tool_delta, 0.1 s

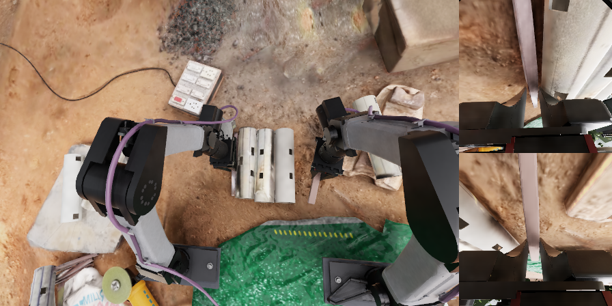R 138 687 97, -10 99 -10, 95 6 -31, 19. L -126 718 133, 30 95 -3, 95 -30 -8, 23. Camera 742, -18 95 24, 98 19 0

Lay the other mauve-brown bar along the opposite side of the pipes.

R520457470526502468481 L484492474501495499506
